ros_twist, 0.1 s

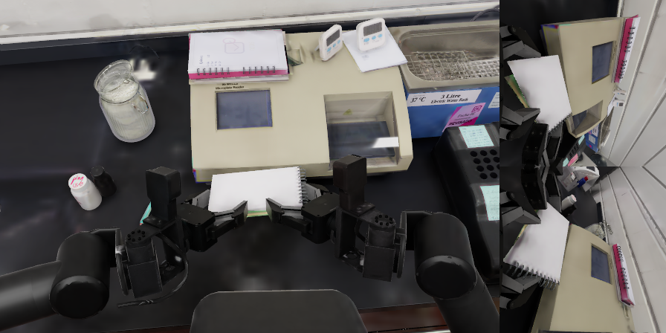R 400 -33 150, 64 64 -41, 57 -76 -31, 80. L 390 76 148, 73 -54 -43, -44 -84 31, 79. Camera 5 7 859, 54 3 -84, 2 -100 -3

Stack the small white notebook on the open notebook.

right_twist: {linear: {x: 0.093, y: 0.065, z: 0.153}, angular: {x: 0.01, y: 0.00, z: -0.08}}
right_gripper: {position: 0.077}
left_twist: {linear: {x: 0.094, y: 0.064, z: 0.152}, angular: {x: 0.04, y: 0.00, z: -0.05}}
left_gripper: {position: 0.076}
